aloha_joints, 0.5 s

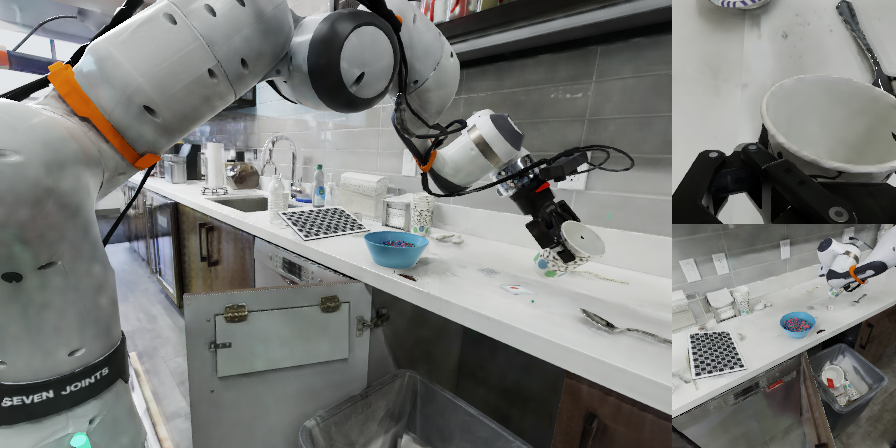R joints -17 52 13 -63 -56 120 -69, 799 -259 108, 16 -64 -75, -98 2 -22, 79. Camera 14 -430 290, 63 74 -21, 77 -64 3
[-0.293, 0.899, 0.225, -1.102, -0.974, 2.098, -1.196, 0.90]

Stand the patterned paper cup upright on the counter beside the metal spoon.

[-0.256, 0.888, 0.201, -1.090, -1.013, 2.070, -1.165, 0.89]
